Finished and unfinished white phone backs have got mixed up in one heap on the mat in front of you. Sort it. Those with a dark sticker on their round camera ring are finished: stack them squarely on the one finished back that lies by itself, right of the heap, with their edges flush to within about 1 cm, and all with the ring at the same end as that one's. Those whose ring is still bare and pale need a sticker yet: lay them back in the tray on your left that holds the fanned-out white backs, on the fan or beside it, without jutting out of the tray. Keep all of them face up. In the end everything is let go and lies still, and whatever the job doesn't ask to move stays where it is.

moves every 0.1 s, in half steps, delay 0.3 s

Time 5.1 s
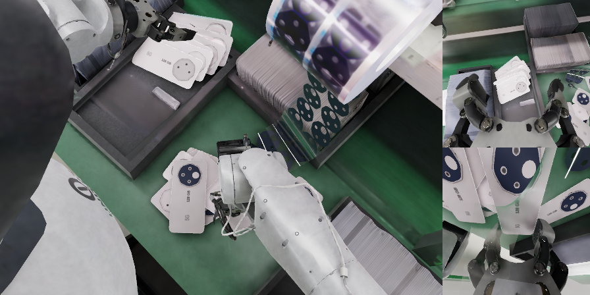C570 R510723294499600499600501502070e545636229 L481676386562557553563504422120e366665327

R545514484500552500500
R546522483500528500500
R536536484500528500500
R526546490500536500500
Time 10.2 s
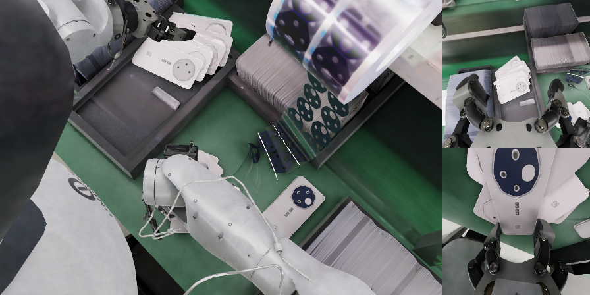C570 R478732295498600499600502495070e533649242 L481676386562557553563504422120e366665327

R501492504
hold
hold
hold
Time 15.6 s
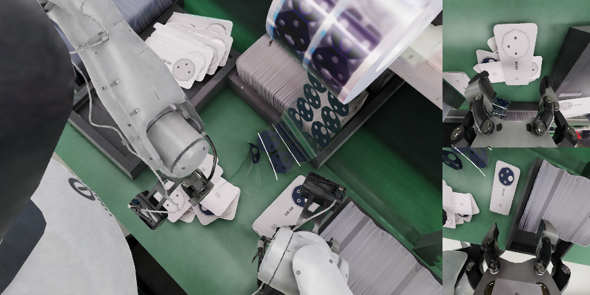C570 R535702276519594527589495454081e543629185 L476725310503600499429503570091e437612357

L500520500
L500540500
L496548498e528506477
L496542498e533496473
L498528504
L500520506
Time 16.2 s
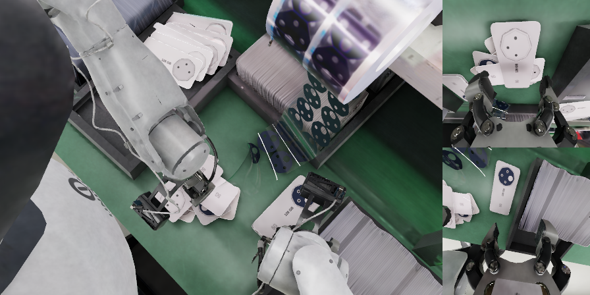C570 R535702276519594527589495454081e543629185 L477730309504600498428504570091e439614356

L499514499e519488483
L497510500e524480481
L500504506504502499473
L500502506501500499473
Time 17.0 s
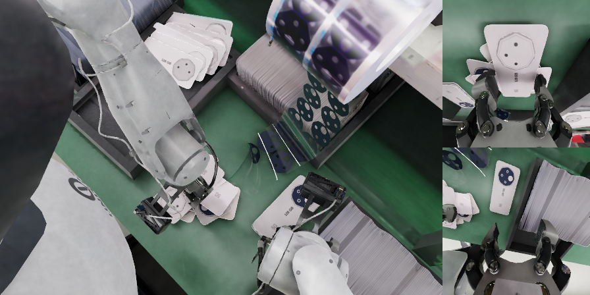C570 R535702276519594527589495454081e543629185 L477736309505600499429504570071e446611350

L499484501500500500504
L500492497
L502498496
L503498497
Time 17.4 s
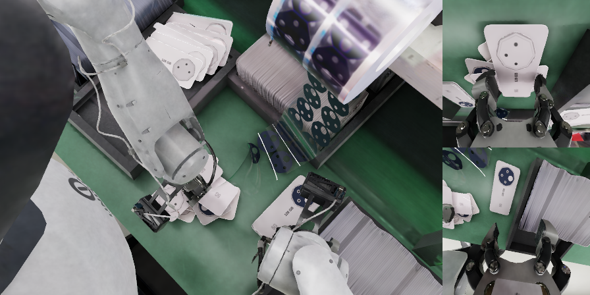C570 R535702276519594527589495454081e543629185 L476735310504600500429503570071e447608349

L503498497
L503498497
hold
hold
hold
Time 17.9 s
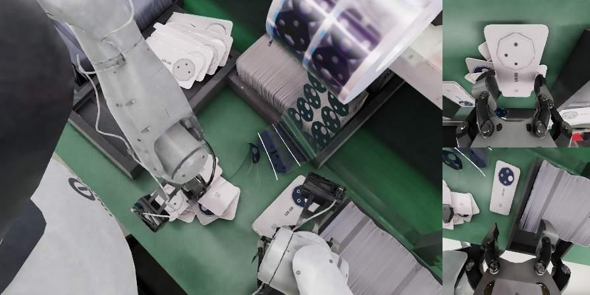C570 R535702276519594527589495454081e543629185 L476734310504600500429503570071e447608349

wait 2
L499480501
L499462501
L485436525500492500500
L469422547500482500500e457420533
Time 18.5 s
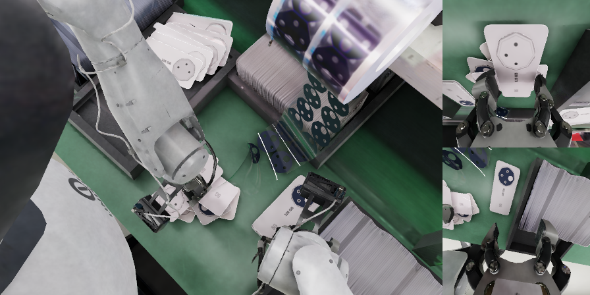C570 R535702276519594527589495454081e543629185 L476733310504600499429503570071e446606349

L446444586501462499500e428434551
L427474614501446499500
L410496627501436501500
L411498620501434501500
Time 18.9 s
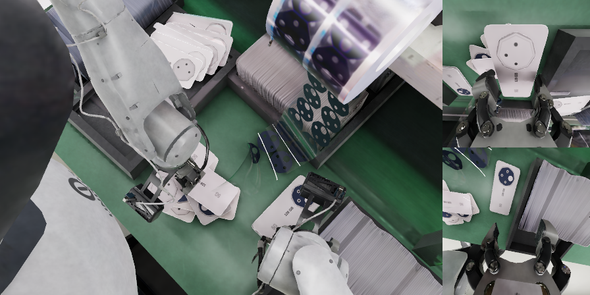C570 R535702276519594527589495454081e543629185 L473723313504600499424504565071e442598353

L416502613501448501500
L423502606500460500500
L436518587499478501500e417510521
L448532574500492500500e441520515
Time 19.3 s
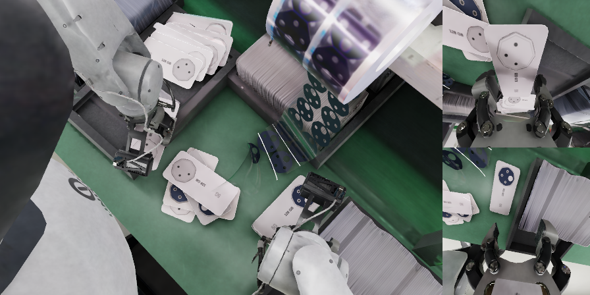C570 R535702276519594527589495454081e543629185 L457720338504600501403504525071e419592366

L464546543
L476552524
L488542508
L491530502
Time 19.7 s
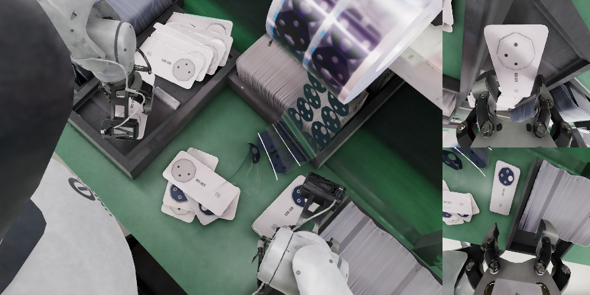C570 R535702276519594527589495454081e543629185 L447724354505600502401505512071e405593370

L496516498
L497506500
hold
hold
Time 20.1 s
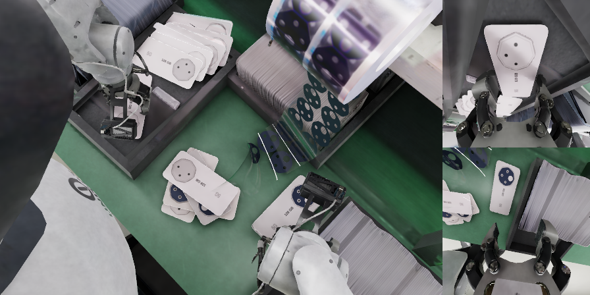C570 R535702276519594527589495454081e543629185 L444731356504600502401504511071e406598370

hold
L500502500500500500514
L500502500500500500512
L500500500500500500509
hold
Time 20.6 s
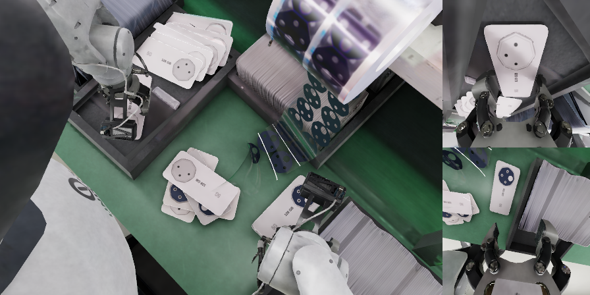C570 R535702276519594527589495454081e543629185 L444731356504600502401504511072e407598370

L500484500
L501468499
L514448482500498500500
L526436466500494500500
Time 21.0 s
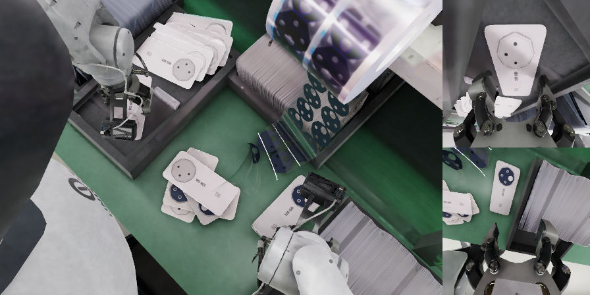C570 R535702276519594527589495454081e543629185 L444731356504600502401504512082e406598370

L560454435500474500500
L583480412500456500500
L591496394499444499509
L589500396500436500509e574556484
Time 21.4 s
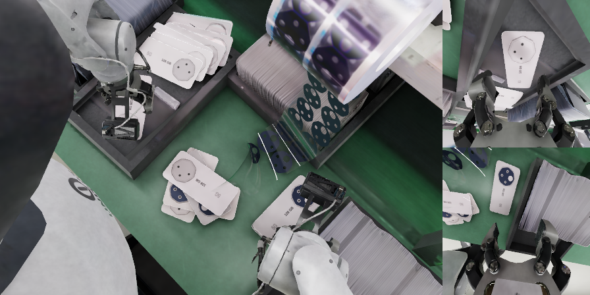C570 R535702276519594527589495454081e543629185 L448721351503600502400503505082e407594369

L588508397500434500506e573568477
L589514393499434499500
L580524404497438500500
L573530413497444500500
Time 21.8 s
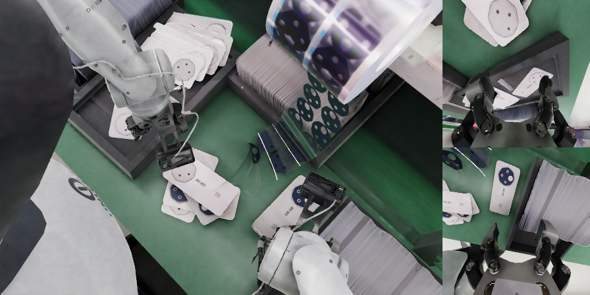C570 R535702276519594527589495454081e543629185 L467720332502600504408504462089e420601366

L551528438500456500500
L535522452499470501500e528552472
L515512478499486501500e509534486
L503506489
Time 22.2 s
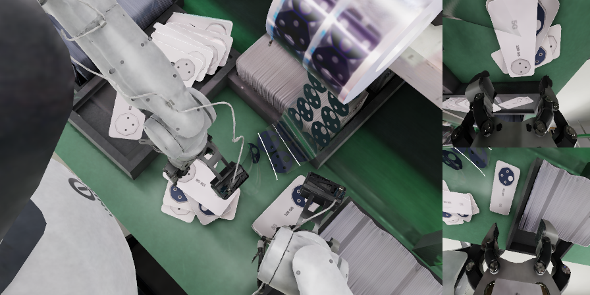C570 R535702276519594527589495454081e543629185 L484724314501600504432504426090e434613359

hold
hold
hold
L499520501
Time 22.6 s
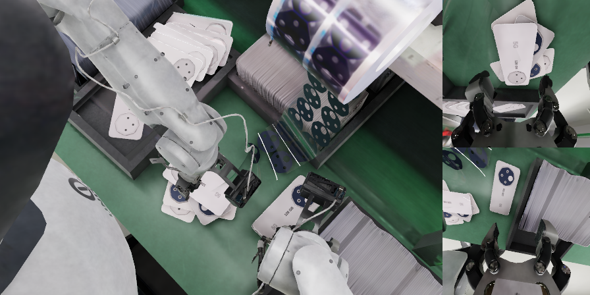C570 R535702276519594527589495454081e543629185 L487726310501600503440503420090e437619356

L500540500
L496548498
L496544498
L497532500
L497522500
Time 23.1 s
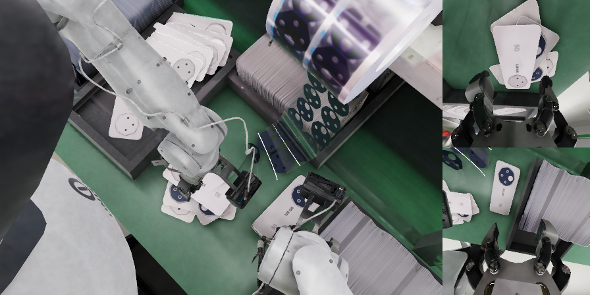C570 R535702276519594527589495454081e543629185 L488731310501600504440504420090e437621355

L497514500
L496510498
L496506498501500501475
L499504499501500501475
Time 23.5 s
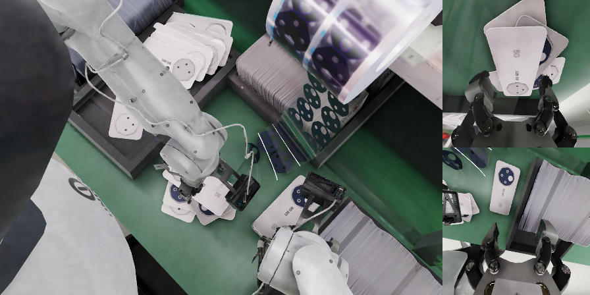C570 R535702276519594527589495454081e543629185 L488736310501600504440504420090e438624354

L497502500501500501482
L497502500500500500494
L497492500500500500494
L497484500500500500494
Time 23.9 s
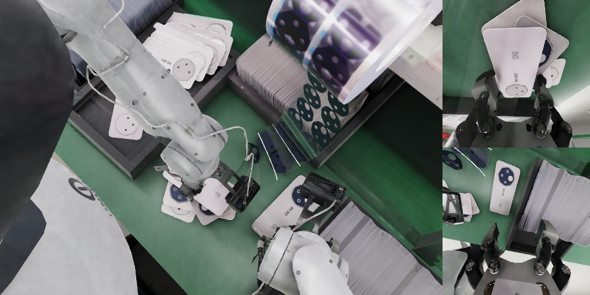C570 R535702276519594527589495454081e543629185 L488737310500600504440504420071e438625353

L499486501500500500504
L503492500
L501496499
hold
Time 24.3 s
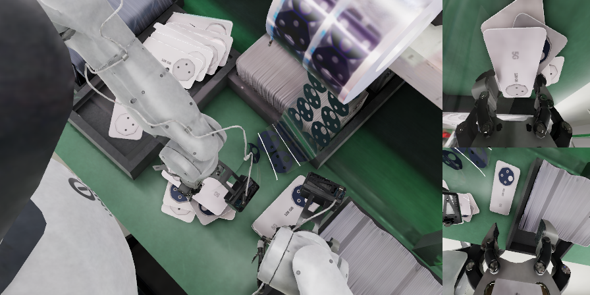C570 R535702276519594527589495454081e543629185 L487736310500600504440504420071e438624354

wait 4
L500500500500500500490
L500478500500500500504
L499458501
L483432523500516500500
L464416543500530500500
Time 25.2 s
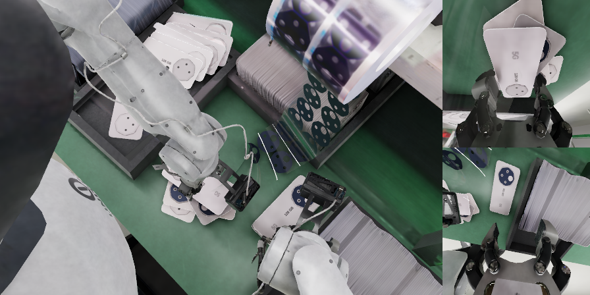C570 R535702276519594527589495454081e543629185 L487734310500600504440504420071e437623355

L436442579501560499500
L412476600500584500500e402446556
L393496612501592504500e387462551
L397498606500590503500
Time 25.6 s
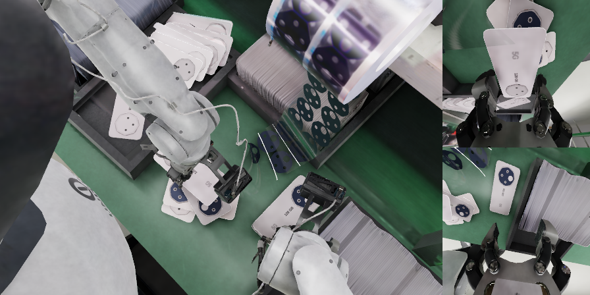C570 R535702276519594527589495454081e543629185 L482722315502600504427504432071e431613361

L398500599500576503500
L400502598500562503500
L415514582500534503500
L422524572500510503500
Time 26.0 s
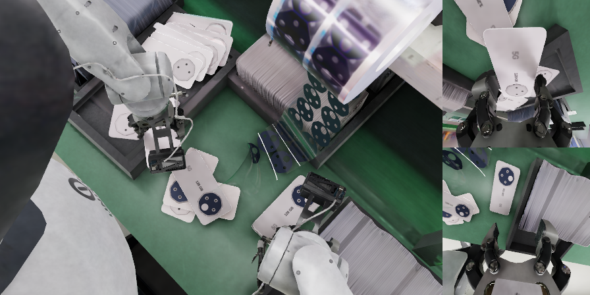C570 R535702276519594527589495454081e543629185 L462720337504600503400504491071e411605369

L448540550e487492501
L470550530e518504500
L485542513
L488532505
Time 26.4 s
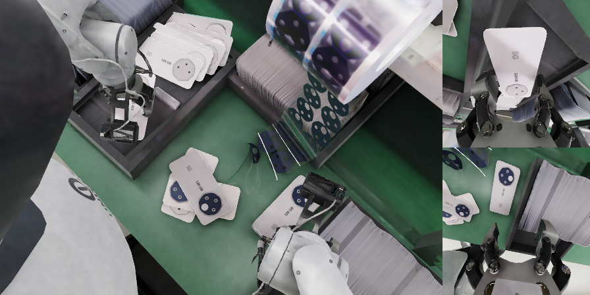C570 R535702276519594527589495454081e543629185 L448722351505600502401504514071e395601371

L494518500
L494508500
L496504501
L497504500
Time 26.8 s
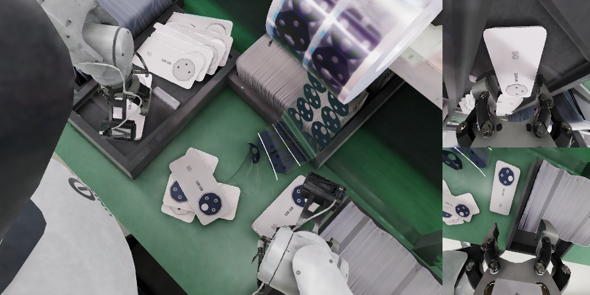C570 R535702276519594527589495454081e543629185 L445730355504600502401504513071e398603371

L496504501
L496502498
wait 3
R481496515493490501500 L497502500499500501514
R462492529487480501500 L499502501499500501512
R430502557477464507500 L500500503500500500509
R410516567465452515500 L500498500
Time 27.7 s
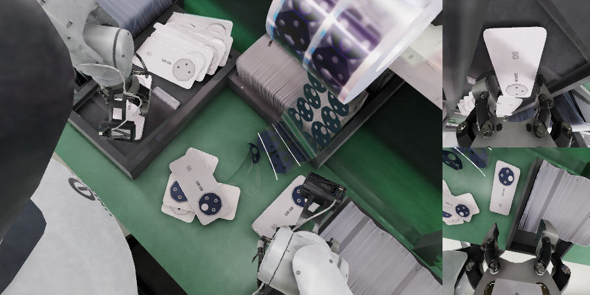C570 R535702276519594527589495454081e543629185 L444730355504600502401504513071e398603371

R397532579465444518508 L500482500e504480499
R392544581466440519508 L500468500e501470499
R390556578480440510506 L498444507
R392560578494442503500e460514632 L490426509
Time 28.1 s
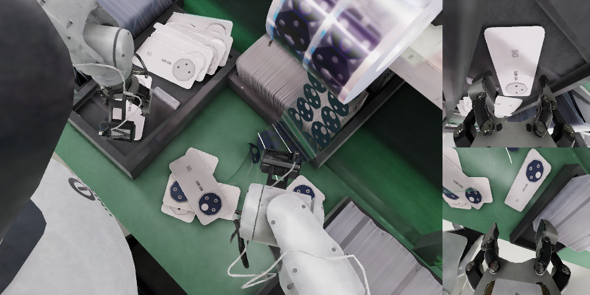C570 R519704286506599510598496483082e547634208 L444730355503600501401503513082e398602371

R396562567499444501500e454506617 L485434516
R407556562499446499500 L483450518
R431542546499460499500 L488476511e495466494
R449534533500472500500 L498490504e517472495
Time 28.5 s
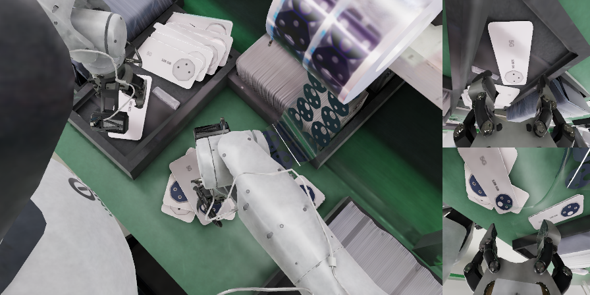C570 R498715301498600499597502525089e541639236 L442719356503600501401503513082e394595371

R476518516500486500500e483490532
R491506505e495484518
R504500502
hold
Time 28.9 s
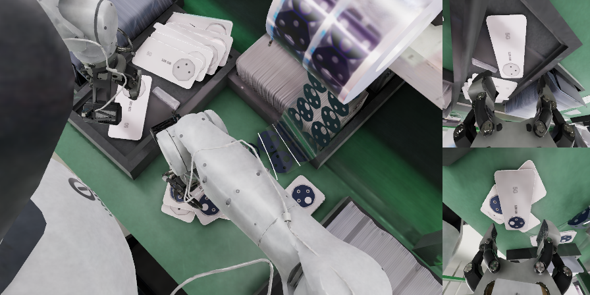C570 R486722309499600498587502549089e533641250 L440715358504600502401503513082e391589370

hold
hold
hold
R500518500
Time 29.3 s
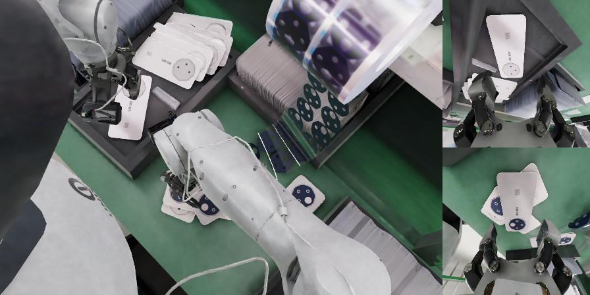C570 R485723309499600498586502551089e532639252 L440715358504600502401503513082e392589370

R501538501
R501546499
R500542497
R499530499e492498512
R499522499e495492512
R504512502
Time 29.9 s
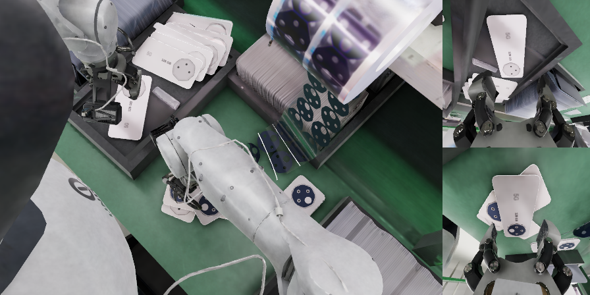C570 R485730309499600498586502550089e531641253 L440715358504600501401503513082e392589370

R504510499
R501506499500502500475
R500504500500502500475
R500500500500500500483
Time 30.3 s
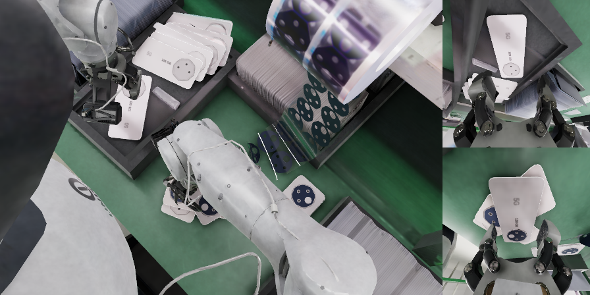C570 R485734309499600498586502550089e530641254 L440715358504600501401503513082e392589370

R501500501501500499493e501490507
R501490501501500499493e504484507
R501480501499500499493
R500484500
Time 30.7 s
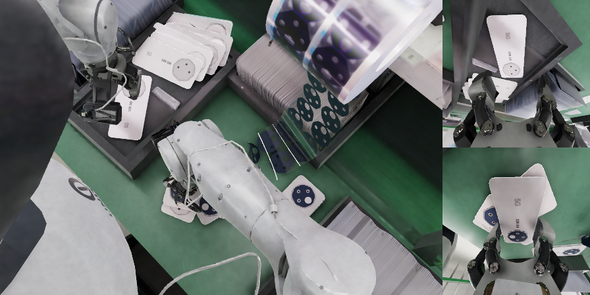C570 R484734309499600498587502550071e530641254 L440715358504600501401503513082e392589370

R501494501
hold
hold
R503480497
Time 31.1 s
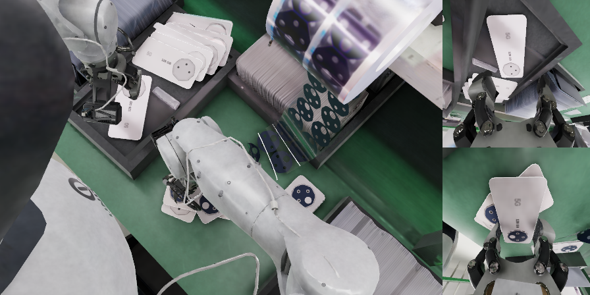C570 R485732309499600498587502550071e530639255 L440715358504600501401503513082e392589370

R506462497
R539458492503476500490
R565462482503450500490
R576478480500430497490
R566488484500416497504
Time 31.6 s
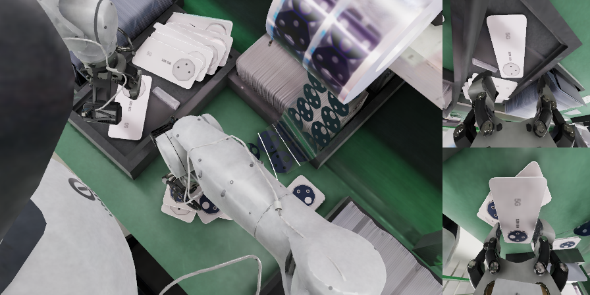C570 R486727309499600497585502553071e532636254 L440715358504600501401503513082e392589370

R562496482501412499500
R563498481499412499490
R562500479499412499490
R559500482499412499504e520480469
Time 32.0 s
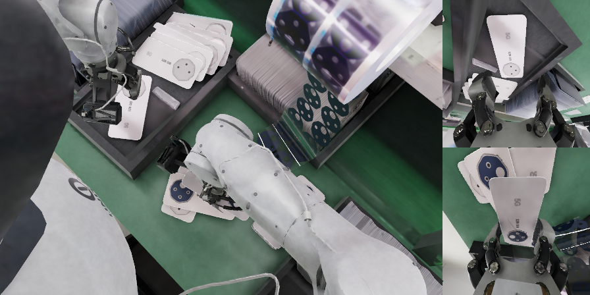C570 R499724305500600498545502589071e539627249 L440715358504600501401503513082e392589370

R559500479499414499500
R558500480499414499490
R569500473499416499490e505418506
R585498466497410497490e499394520
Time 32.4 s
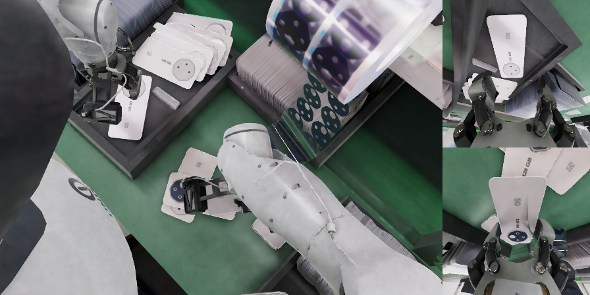C570 R510724302501600499488501599071e543622245 L440715358504600501401503513082e392589370

R604504460496436496504e498416510
R614512457495470494500e503452495
R582530472496494496490
R543540485
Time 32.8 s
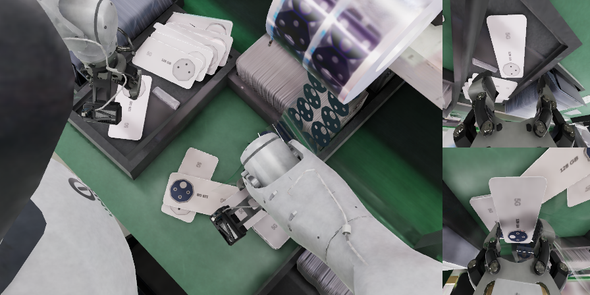C570 R519724300500600502440498580071e545613244 L440715358504600501401503513082e392589370

R516538491499500499504
R505530493
R499516499500500500490
R499506499
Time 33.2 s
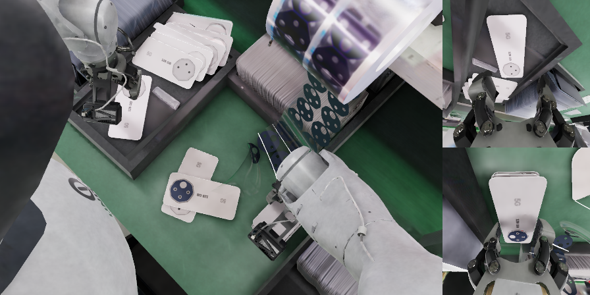C570 R536730295502600500429501571071e545609244 L440715358504600501401503513082e392589370

R500500500500500500504
hold
R500500500500500500490
R500500500500500500514
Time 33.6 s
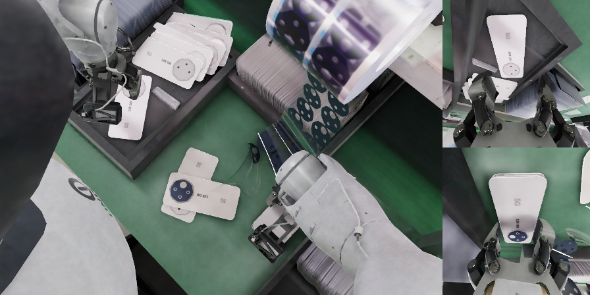C570 R536733295502600500429502571071e544611244 L440715358504600501401503513082e392589370

R500500500500500500512
R500500500500500500509
R500498500
R500482500
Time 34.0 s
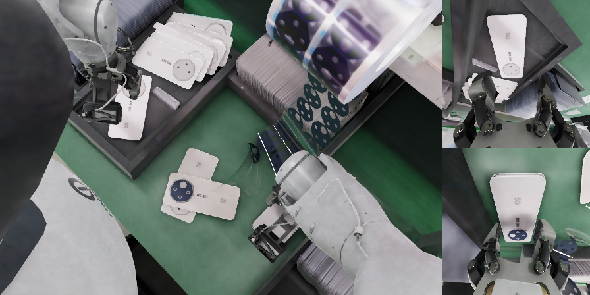C570 R536733295502600500429502571076e544611244 L440715358504600501401503513082e392589370

R499464499
R468450507
R437444514500504500500
R400466523501534501508
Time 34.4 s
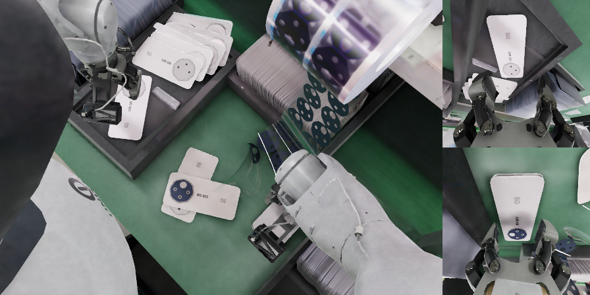C570 R536731295502600500429502570081e545610244 L440715358504600501401503513082e392589370

R381490526501564501508
R369508518500580506506e486570523
R370508517500590506500e470542551
R377506519497596500500e460532563
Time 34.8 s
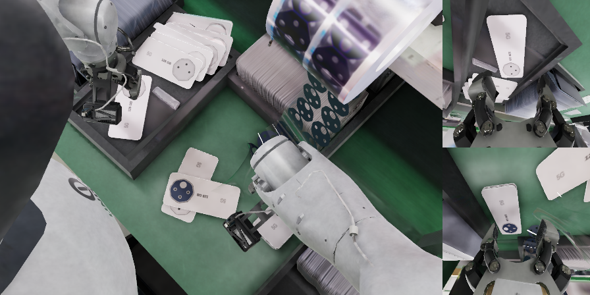C570 R523722298505600500443503582085e545609244 L440715358504600501401503513082e392589370

R376504512494602500500e456544561
R397504502492584500500e462544548
R418504496491558502500e470538532
R460504501497524503500
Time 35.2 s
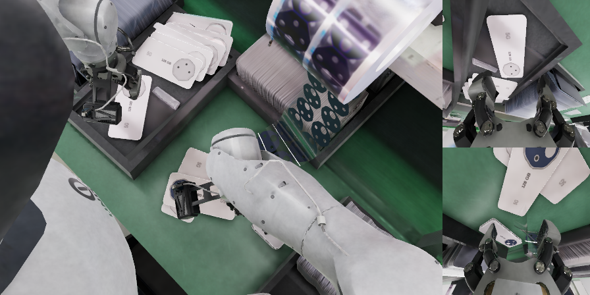C570 R503724303501600502490498599089e541618249 L440715358504600501401503513082e392589370

R490502501
hold
hold
hold
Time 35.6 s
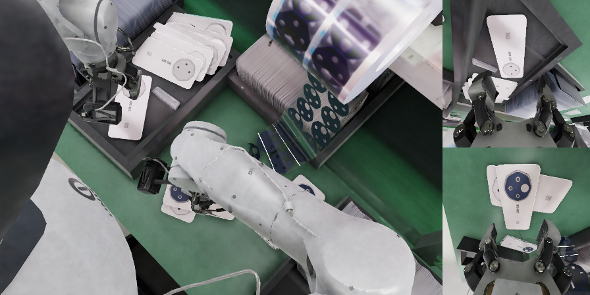C570 R489724303501600498524502597089e536624255 L440715358504600501401503513082e392589370

R513518496
R526538493
R536546486
R536542486
R522532491
R509524495
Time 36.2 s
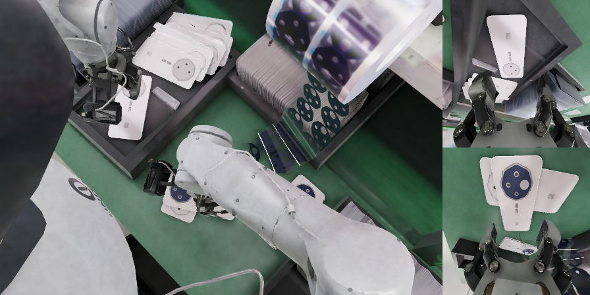C570 R492729302500600498524501597089e537626254 L440715358504600501401503513082e392589370

R500514497
R500508500
R500504500500500500475
R500504500500500500475
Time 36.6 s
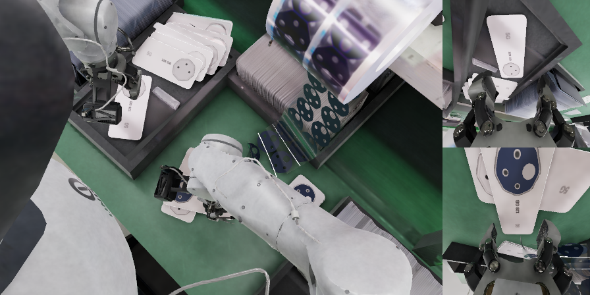C570 R496734301500600498524502597089e537628252 L440715358504600501401503513082e392589370

R500502500500500500483
R500502500500500500494
R500492500500500500494
R500482500500500500494
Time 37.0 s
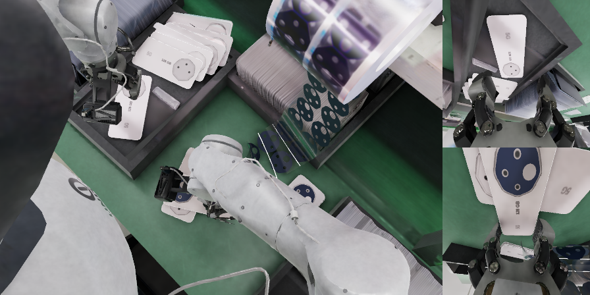C570 R496735301500600498525502597070e537629252 L440715358504600501401503513082e392589370

R501484501500500500504
R503492503
hold
hold
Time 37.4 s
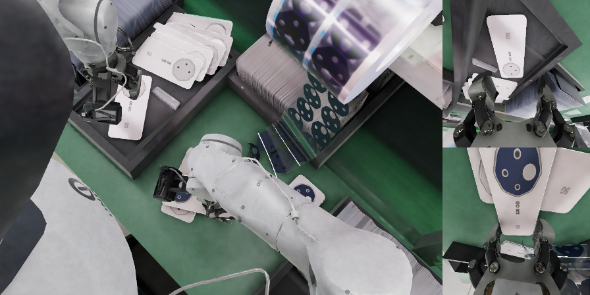C570 R496733301500600498524502597070e537628252 L440715358504600501401503513082e392589370

R504478499
R506460497
R527454492501528499500
R546460483501554499500
R551474479500576500500
